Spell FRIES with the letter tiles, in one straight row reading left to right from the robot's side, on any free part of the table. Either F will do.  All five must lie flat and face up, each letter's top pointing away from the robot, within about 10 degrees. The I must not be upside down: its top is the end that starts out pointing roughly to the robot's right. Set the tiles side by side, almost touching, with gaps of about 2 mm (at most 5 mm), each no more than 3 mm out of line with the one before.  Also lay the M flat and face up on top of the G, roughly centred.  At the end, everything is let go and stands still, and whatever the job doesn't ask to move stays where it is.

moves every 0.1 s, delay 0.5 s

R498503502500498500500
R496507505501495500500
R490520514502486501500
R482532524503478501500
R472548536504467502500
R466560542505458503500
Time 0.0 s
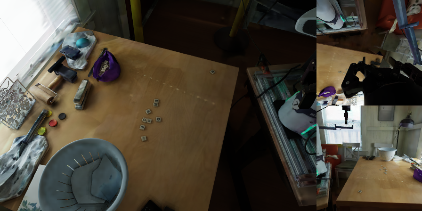C560 R573597294506596472492473404088e680541358

R462569546506452503500
R460573547506449504500
R459574548505447505500
R459573548505446506500
R459573549504446506500
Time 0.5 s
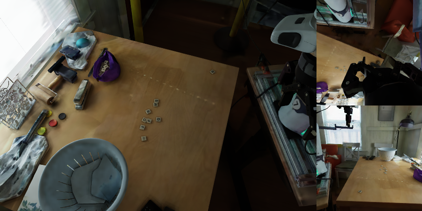C560 R569606301510597477515476404088e675538358

R459572549503446507500
R459573549502446507500
R459573549501446507500
R459572548500447507500
R460570548499448507500
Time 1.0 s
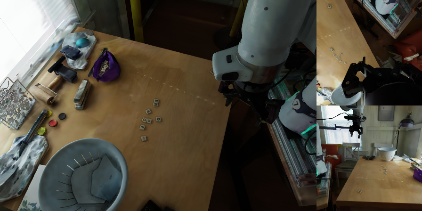C560 R553636322513599494576486436088e654531357

R464562542499454506500
R468554537500460505500
R475537524500472503500
R479523513499481502500
R484510505499489502500
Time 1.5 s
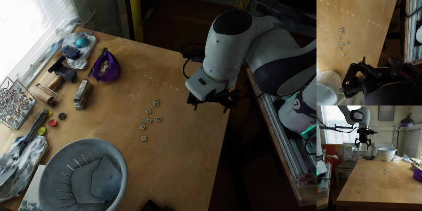C560 R541660339506600500599494491088e635529354

R487502501499494502500
R491498500499497502500
R493497499
R493497499
R494497499
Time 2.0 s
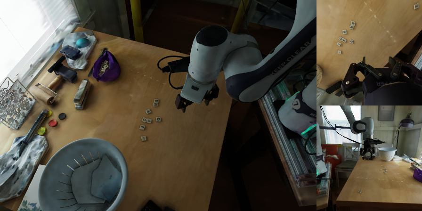C560 R533678351502600501595498531088e617531350

R495498499
R497499499
hold
hold
hold
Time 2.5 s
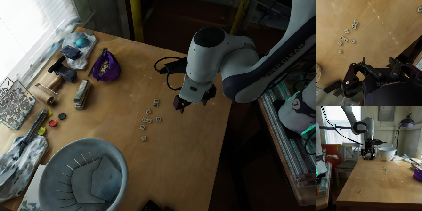C560 R531678351501600501594499535088e615532350

hold
hold
R496503500500501500460
R493505499500503500460
R478510497500508500460
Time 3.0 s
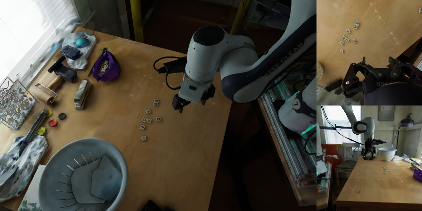C560 R530678351500600500594500535088e614532349

R465515495500512500470
R446522493501519499479
R432528490502525499488
R421534487502529498500
R417538485501530497500
R420540486501529496500
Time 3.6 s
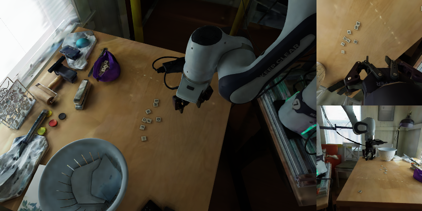C560 R528679350499600499595501531062e611533348

R425539487500528496500
R439536490500524496500
R452533492499520496500
R471527495499514497500
R484522497499509497500
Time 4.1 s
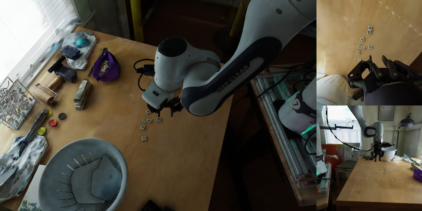C560 R503686347497600500600503502045e593543341

R494515499499506497500
R498510498498505497500
R500505498498504497500
R501502498498504497500
R502501498498504497500
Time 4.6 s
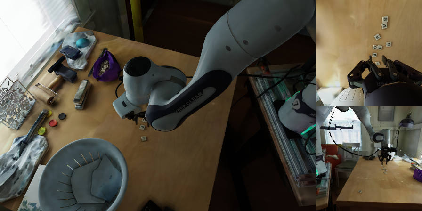C560 R483698345498600502598503479045e576558334

R502501498498504497500
R503501498498504497500
R503501498498504497500
R502501499498503498500
hold
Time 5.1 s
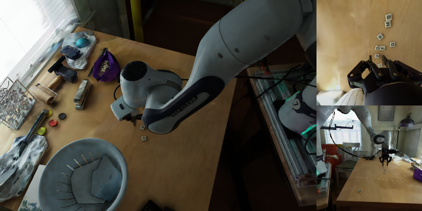C560 R482701345498600502598503478045e574561334

hold
hold
hold
hold
hold
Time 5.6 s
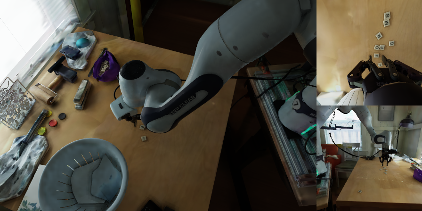C560 R482701344500600500597500475045e574561335

hold
hold
R501501501
R502502501
R503504501
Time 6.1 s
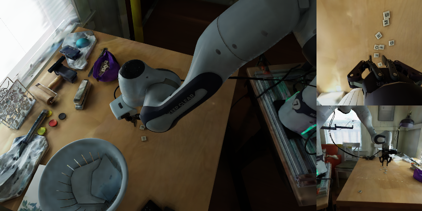C560 R482701344500600499597500475045e574562336

R503507501
R503508501
R502509501
R501508500
R499507500
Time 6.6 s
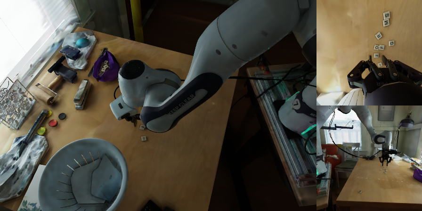C560 R483701344500600500597500475045e573562336

R498505500
R497503500
R496502501
R495501501
R495501501
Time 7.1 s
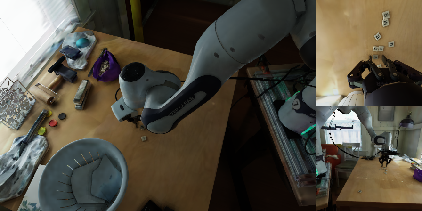C560 R484704344502600500597498475045e573563336

R497501500
hold
hold
hold
hold
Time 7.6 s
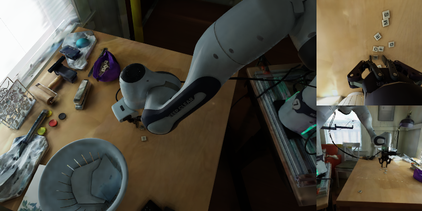C560 R484704344502600500597499475045e572563335

hold
R501499500500500500476
R501499500500500500476
R501499500500500500460
R501499500500500500467
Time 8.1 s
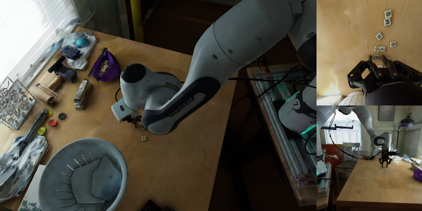C560 R483705344500600501597500475045e572563336

R501499500500500500476
R501499500500500500483
R501499500500500500483
R501499500500500500483
R501497500
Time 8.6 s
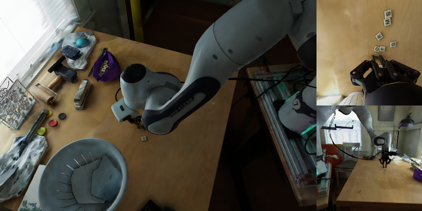C560 R483705344500600501597500475017e572563336

R501494500
R502487500500502500490
R502479500500503500490
R506476502500512500490
R511474503500520499490
R519480505500534498490
R525486505499544498490
R529491506499553498490
R530494507499558498490
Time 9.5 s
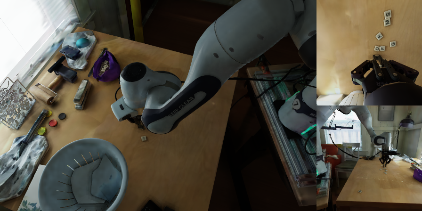C560 R482703345499600500596501473017e573562336

R529494508500561498490
R528494508500562499490
R527494508500563500490
R526494508501563500490
R526494508501563500490
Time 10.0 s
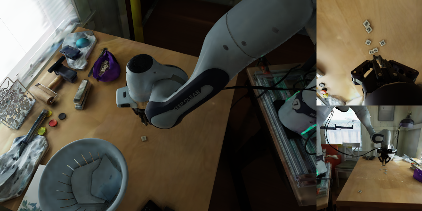C560 R488699347499600500573500431017e577558334

R526493507500563500490
R525494507500563501490
R525494507500563501490
R525497507500563501490
R525499506500562500490
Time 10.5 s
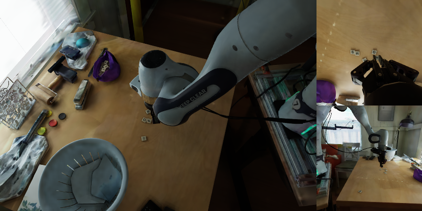C560 R498699352501600500493500400017e582554329

R523502506500558500490
R520504505500554500490
R515506504500544501490
R510508503501534501490
R505509502501521500490
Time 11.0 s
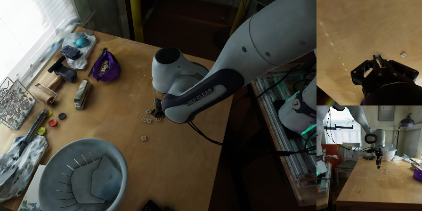C560 R508699356501600500423501436017e585553325

R500509501501512500490
R497507501501506500490
R495506500501504500490
R495504498
R494503497
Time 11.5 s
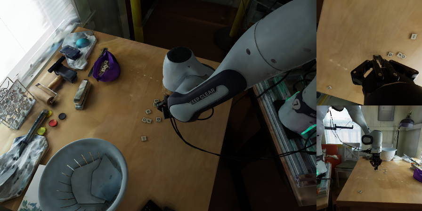C560 R515702358500600499402500482017e586552323

R493502497
R493502497
R493502497
R493502497
R494502498
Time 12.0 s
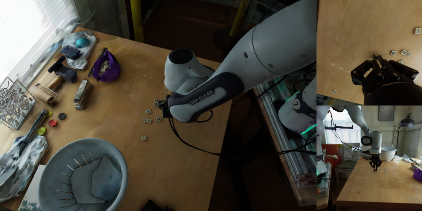C560 R516703359501600499401501490017e586554322

R496501499
hold
hold
hold
hold
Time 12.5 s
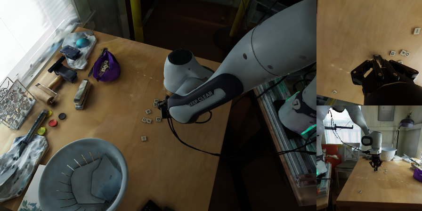C560 R515704358500600500400500491017e585554322

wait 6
R501499499500500500514
R501499499500500500511
R501499499500500500511
hold
hold
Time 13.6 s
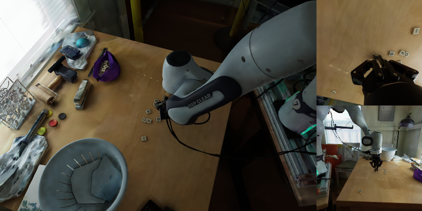C560 R514704359500600500400500491017e585555321

hold
R502499500
R502500500
R502500500
hold
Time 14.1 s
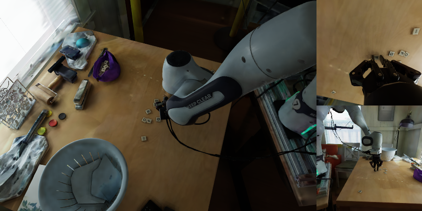C560 R514704358500600500400500491029e585555321

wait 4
R500496499
R500494499
R498488500499498500500
R495483501
R481483504499492500500
R468485507500486499500
R450493511500479499500
R437501516500474499500
R438510519501475498500
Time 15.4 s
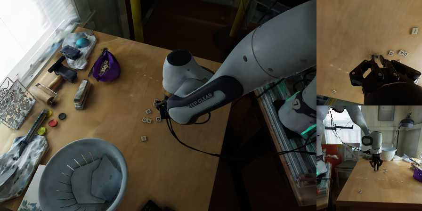C560 R514703358500600500400500491029e585554321

R444518520502477498500
R461523516503483497500
R476525510503488497500
R487522506502492497500
R492518504502494498500
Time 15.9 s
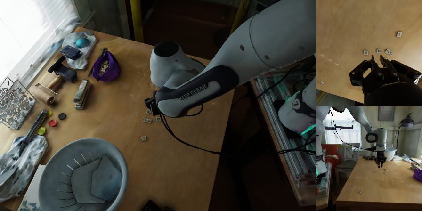C560 R501696359498600498403498474029e584555323

R494514504501495498500
R494510505501496498500
R494509505501496499500
R495509505501496498500
R496509505501496498500
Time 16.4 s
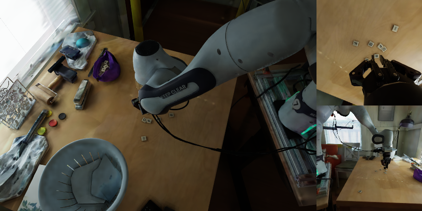C560 R490700363499600499408498461029e576562326

R497508505501497498500
R497506504
R498504502
hold
hold
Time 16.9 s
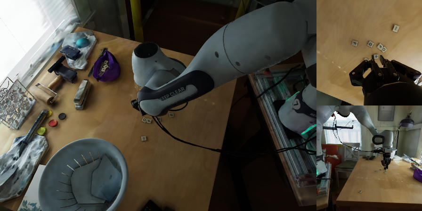C560 R489701363499600500409499459029e575563326

R501498498
R501498499
R502498499
R502498499
R502498499
